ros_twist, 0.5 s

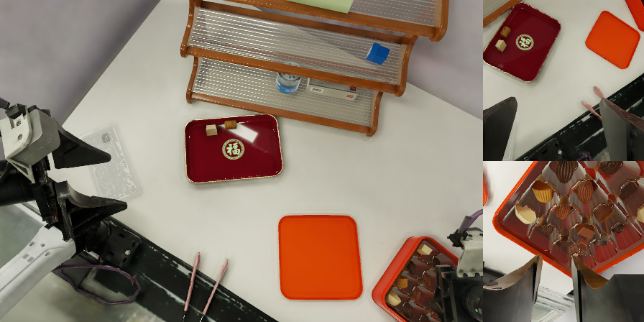R 258 -382 124, 15 11 -98, 57 -82 0, 30. L 135 213 319, 71 -56 -44, -50 -83 24, 86. Camera 150 -2 761, 23 14 -96, 51 -86 0

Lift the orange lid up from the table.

right_twist: {linear: {x: 0.012, y: 0.133, z: -0.036}, angular: {x: 0.11, y: -0.18, z: -0.06}}
right_gripper: {position: 0.024}
left_twist: {linear: {x: 0.000, y: 0.000, z: 0.000}, angular: {x: 0.00, y: 0.00, z: 0.00}}
left_gripper: {position: 0.086}
